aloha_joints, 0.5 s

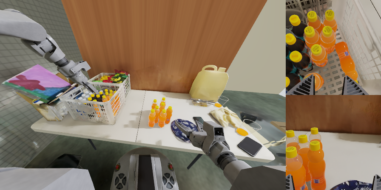R joints -144 3 8 -166 5 -24 7, 212 -252 184, 93 2 -37, 1 -100 -1, 119. L joints -79 68 145 -95 -83 63 -29, 412 380 284, 35 -20 -92, -49 -87 0, 45. Base. Camera -117 23 600, 84 -1 -55, -1 -100 1
[-1.373, 1.179, 2.538, -1.652, -1.448, 1.102, -0.501, 0.37, -2.509, 0.060, 0.145, -2.906, 0.089, -0.425, 0.116, 0.99, 0.000, 0.000, 0.000]

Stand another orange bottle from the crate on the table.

[-1.359, 1.200, 2.591, -1.569, -1.317, 1.016, -0.624, 0.38, -2.509, 0.060, 0.145, -2.906, 0.089, -0.425, 0.116, 0.99, 0.000, 0.000, 0.000]
